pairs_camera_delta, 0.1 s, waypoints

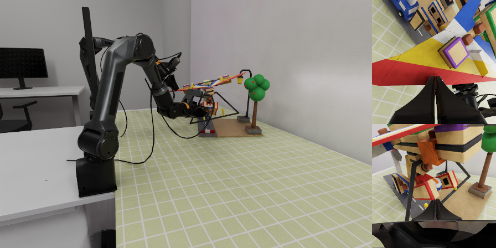R 79 -58 932, 63 -3 78, 76 25 -60, 0. L -49 -175 1000, 65 74 18, 60 -36 -71, 0. Camera 319, 1 -96 -28

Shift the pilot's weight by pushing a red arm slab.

R: position x=+7 y=-4 z=-1 rotation rx=+0.0 ry=-0.1 rz=-0.1 | L: position x=+1 y=+25 z=+6 rotation rx=+0.4 ry=+0.6 rz=-0.9
